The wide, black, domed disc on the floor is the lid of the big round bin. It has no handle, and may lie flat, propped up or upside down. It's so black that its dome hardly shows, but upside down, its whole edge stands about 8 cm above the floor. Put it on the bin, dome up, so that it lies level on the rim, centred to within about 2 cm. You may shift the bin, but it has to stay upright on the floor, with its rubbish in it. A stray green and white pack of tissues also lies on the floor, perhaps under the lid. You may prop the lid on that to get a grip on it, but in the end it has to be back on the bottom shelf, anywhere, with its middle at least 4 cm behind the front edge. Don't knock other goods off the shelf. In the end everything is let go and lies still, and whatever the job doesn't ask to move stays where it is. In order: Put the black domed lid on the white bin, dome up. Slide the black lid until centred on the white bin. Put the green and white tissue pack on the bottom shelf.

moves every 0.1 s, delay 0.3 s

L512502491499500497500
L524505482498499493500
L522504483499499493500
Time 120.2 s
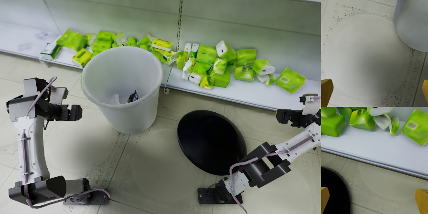C556 R638669362499554584600501501094 L401669358499588548600501500094

L526500479501498492500
L532501476500498490500
L538503473499498488500
L539503472499497487500
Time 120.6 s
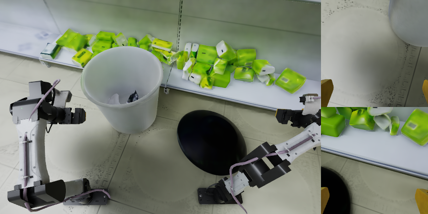C556 R638669362499554584600501501094 L406672354503589545600497501094

L538504472499497486500
L538505471498496486500
L538506473498496486500
L539506474497495485500
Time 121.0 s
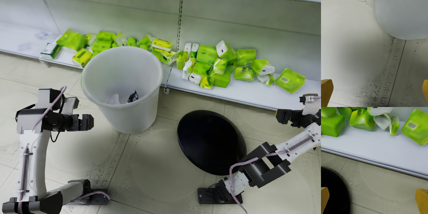C556 R638669362499554584600501501094 L417673346511589544599488500094

L538507477497494485500
L538508480497493486500
L538509482497493486500
L536510484496492487500
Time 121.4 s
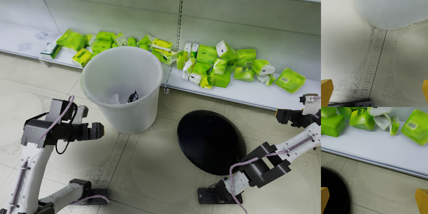C556 R638669362499554584600501501094 L430676338522588542597476499094

L535512486495491487500
L535513489495491488500
L535514491495491488500
L535515494496491488500
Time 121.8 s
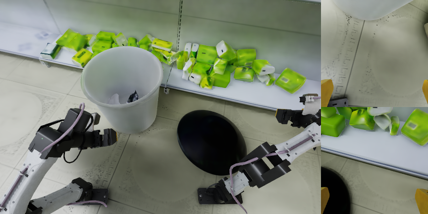C556 R638669362499554584600501501094 L445679332535585539593462500094

L534515497496492489500
L533516498495492490500
L534517501495493490500
L535520502495494491500
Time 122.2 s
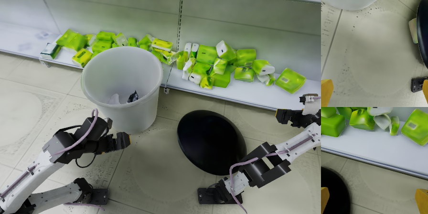C556 R638669362499554584600501501094 L459684330545581538587450503094

L534521503495495491500
L535521503495496492500
L535521503495496492500
L535521502495497492500
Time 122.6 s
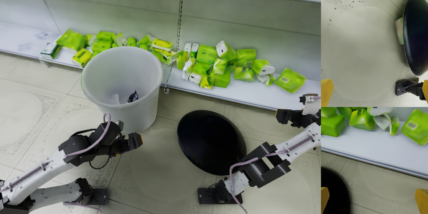C556 R638669362499554584600501501094 L472689331553576538580440508094

L535521502495497492500
L535521502495497492500
L535522502495498492500
L535523501495498492500
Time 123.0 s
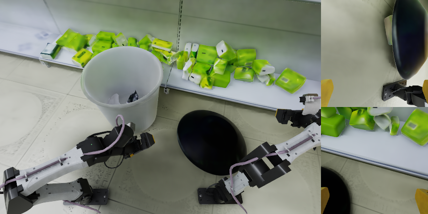C556 R638669362499554584600501501094 L485695333561570537572432511094

L536523501495498492500
L535523500495498493500
L535523500495498493500
L533522500495498493500
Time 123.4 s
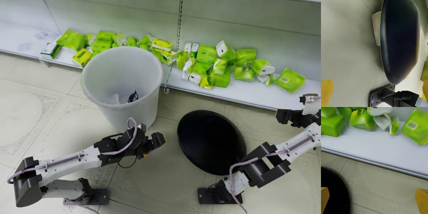C556 R638669362499554584600501501094 L497700335567564537565425514094

L528520500496498494500
L522518500496499496500
L518514500497499496500
L516511500497499497500
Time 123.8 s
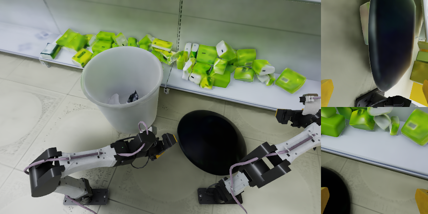C556 R638669362499554584600501501094 L510706337573558536556419517094

L514508498498500497500
L512505498498500497500
L512502499499500497500
L512502499
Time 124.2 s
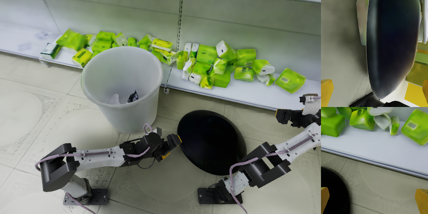C556 R638669362499554584600501501094 L517711338576555535551417520094

L513502499499500497500
L514498499500500496500
L512495500500500496500
L509494500
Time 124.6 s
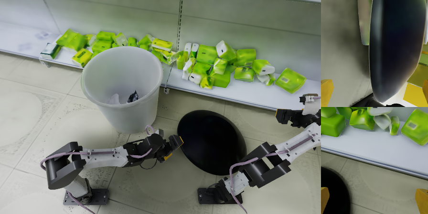C556 R638669362499554584600501501094 L519714338576555535550416522094

L507493500
L507492500
L507492500
L507492500
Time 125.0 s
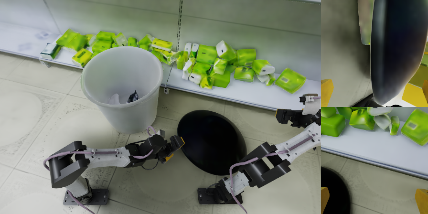C556 R638669362499554584600501501094 L521715338577554535549416523094

L507493500
L506493501
L504494501
L502497501
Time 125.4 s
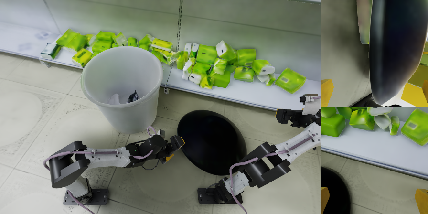C556 R638669362499554584600501501094 L521715337577553534548415522094

hold
hold
hold
L509500503501500498500
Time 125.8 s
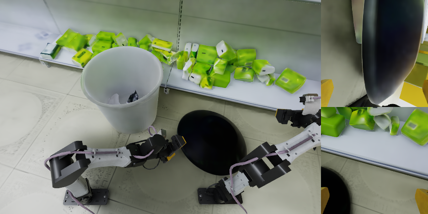C556 R638669362499554584600501501094 L523714338578552535547415522094

L518502506502501497500
L525506508502501496500
L525509509502501496500
L526509509502500495500
L526509510502500493500
L525508510503500492500
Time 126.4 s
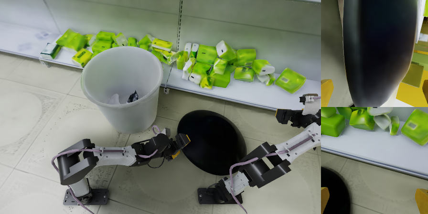C556 R638669362499554584600501501094 L529714340581547536542412520094

L524509510503500493500
L514508506502500496500
L506505503
L500502500500500501460
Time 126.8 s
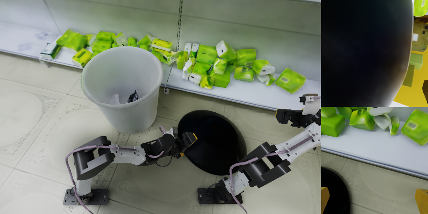C556 R638669362499554584600501501094 L538715344585538537534407516094

L500501500500500500460
L500501500500500501460
L499504499500501502460
L498505499500501502460
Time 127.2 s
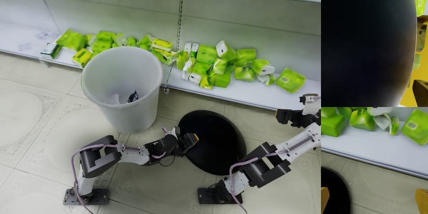C556 R638669362499554584600501501094 L542716345586533538530406515068

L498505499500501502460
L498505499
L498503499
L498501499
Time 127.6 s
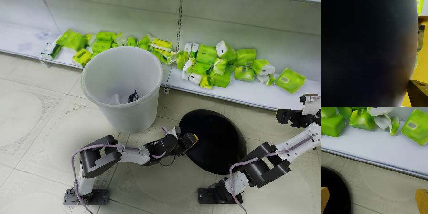C556 R638669362499554584600501501094 L542716346586533538529405515062

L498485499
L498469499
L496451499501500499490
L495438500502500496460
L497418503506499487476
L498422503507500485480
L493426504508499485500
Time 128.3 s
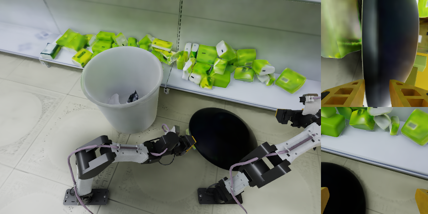C556 R638669362499554584600501501094 L540714345583542537538409518023

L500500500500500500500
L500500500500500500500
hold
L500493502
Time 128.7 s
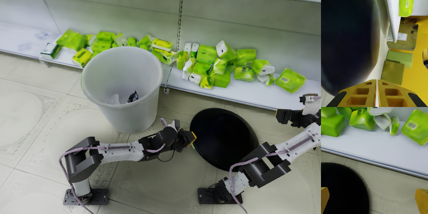C556 R638669362499554584600501501094 L540698345586533538530406514000

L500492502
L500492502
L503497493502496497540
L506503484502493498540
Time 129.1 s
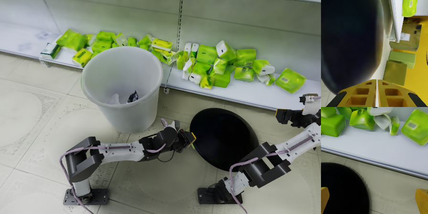C556 R638669362499554584600501501094 L540700345585535538532406515000

L508514475502490500540
L507525473501487501540
L503536480500485503540
L499543485499484504526
L495536495499487504510
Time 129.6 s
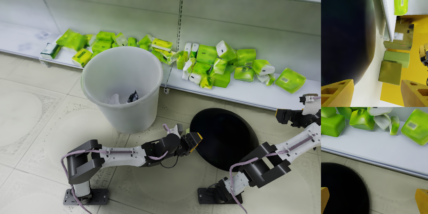C556 R638669362499554584600501501094 L544697338586529543527404511059

L494533499499488503500
L494531501499490503500
L495533499499492503500
L495529498499494503500
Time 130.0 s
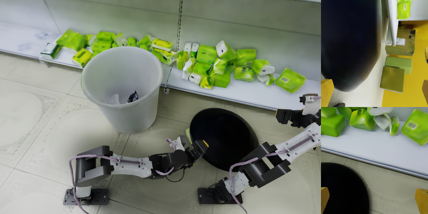C556 R638669362499554584600501501094 L547704331581529551526404512093

L494526499499495503500
L494524499498495503500
L495525498498496503500
L495526498498496502500
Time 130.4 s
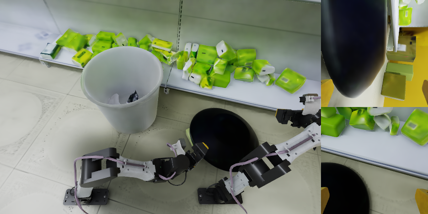C556 R638669362499554584600501501094 L548709331578528556525404513093

L496524498499496502500
L495524498499496503500
L495522498499497503500
L495518499499498502500
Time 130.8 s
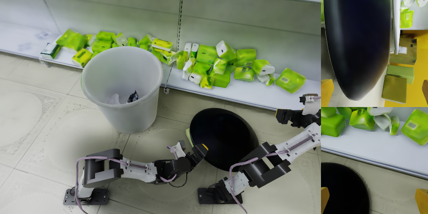C556 R638669362499554584600501501094 L548712331576528559525404514093

L495515499
L495515499498499502500
L494515499498499502500
L494515499498499502500
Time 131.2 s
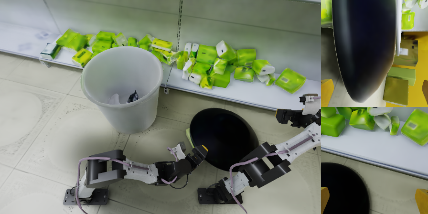C556 R638669362499554584600501501094 L548714331575528560525404514093

L495514499499499503500
L496511499
L498505499
hold
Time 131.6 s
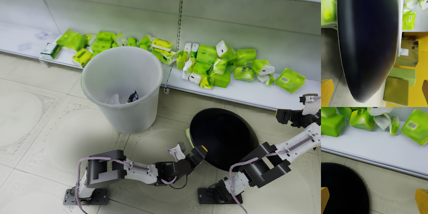C556 R638669362499554584600501501094 L548716331574529560526404515093

hold
hold
L503504502
L505508504
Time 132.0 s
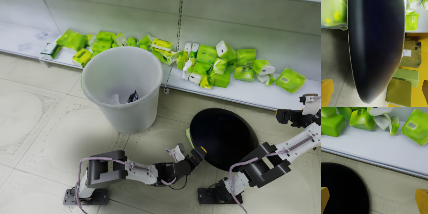C556 R638669362499554584600501501094 L547718330574530561527405515093

L512508509501500499500
L519503514503500496500
L526495518504501493500
L529489521506501491500
L528487524507501491500
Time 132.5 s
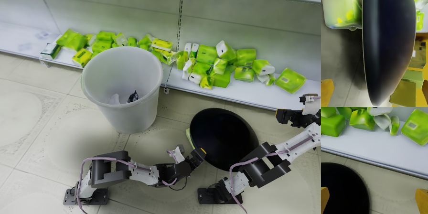C556 R638669362499554584600501501094 L548723331573532561529405515093

L528489523507502492500
L528491521507502493500
L528490521507502493500
L520488515506502495500
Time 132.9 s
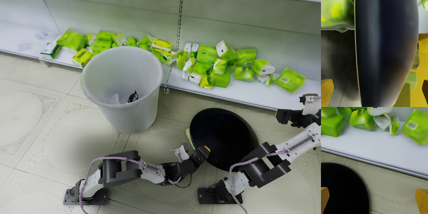C556 R638669362499554584600501501094 L555725336575524562521403512093

L513487511505502497500
L509484507504502497460
L509483507503502496460
L507486507502501497460
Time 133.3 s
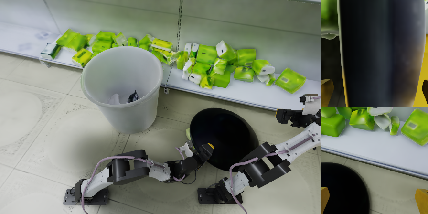C556 R638669362499554584600501501094 L560727340575518563517402508093

L504493507502501500460
L504494506502501500460
L503494505502500500460
L503494503502500500460
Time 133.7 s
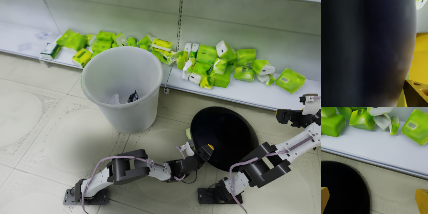C556 R638669362499554584600501501094 L562724340577515562514401506054

L502493501
L502492500
L495483499502502497490
L489473497503503494490
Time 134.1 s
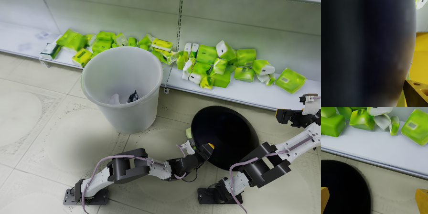C556 R638669362499554584600501501094 L562724341577515562515401506054

L479464497504504492490
L472452496504505491490
L464438498504506489490
L458427502505506486490
